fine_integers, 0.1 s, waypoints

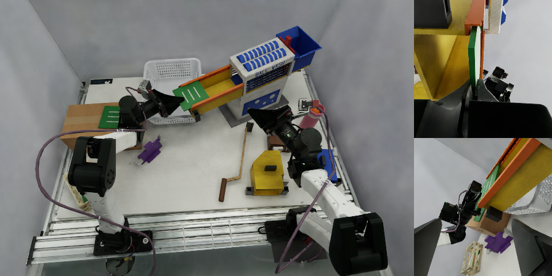R 324 -175 283, 85 50 17, 38 -36 -85, 83. L 444 74 230, 53 -85 6, -2 6 100, 5. Camera -141 10 932, 51 -3 -86, -7 -100 -1
32414,-17520,28258,-14793,3902,-12764,8263,44380,7396,22995,14660,4263,4350,498

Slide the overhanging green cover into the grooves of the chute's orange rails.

32425,-17514,28214,-14929,3910,-12846,8360,44679,6595,22987,14789,4184,4217,0
